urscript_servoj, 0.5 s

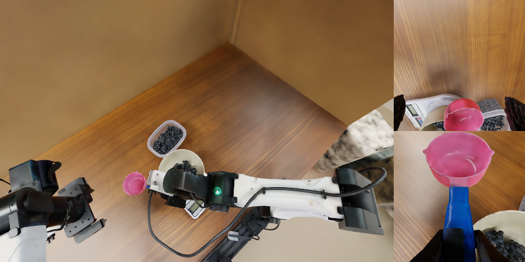R joints 42 76 48 -17 1 0, 280 -2 154, 54 46 -71, 65 -76 1, 24. L joints -12 106 108 -88 3 -96, 346 170 213, 6 -8 -100, 99 -11 7, 95. Camera 144 -32 766, 33 -28 -90, -64 -77 0
servoj([0.7247, 1.3314, 0.8336, -0.2910, 0.0196, 0.0055]) # right
rq_move(192) # right
servoj([-0.2024, 1.8501, 1.8776, -1.5339, 0.0565, -1.6680]) # left
rq_move(3) # left

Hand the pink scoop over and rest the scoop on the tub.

servoj([0.4192, 1.3031, 1.0162, -0.5405, -0.2196, -0.2633]) # right
rq_move(255) # right
servoj([-0.1775, 1.8157, 1.8244, -1.5385, 0.0455, -1.5987]) # left
rq_move(0) # left
